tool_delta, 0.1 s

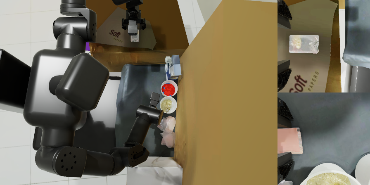R 71 1422 147, 4 99 13, 96 0 -27, 49. L -28 1201 629, 1 100 0, -100 1 -1, 63. Camera 1436, 0 98 20, 100 0 0

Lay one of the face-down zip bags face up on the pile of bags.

R506500471501510499496 L509499499500505500506
